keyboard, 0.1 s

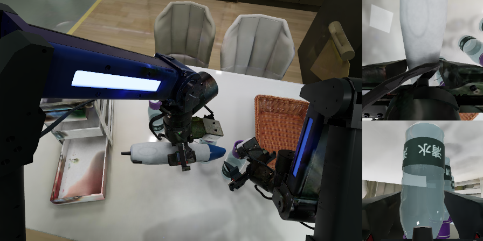R 178 603 308, -48 52 71, -83 1 -56, 55. L 9 499 273, 5 100 0, -16 1 99, 54. Camera 693, 2 80 60, 100 -3 0

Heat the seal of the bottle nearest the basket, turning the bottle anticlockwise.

R> a2 s2 q5 x13 L> x40
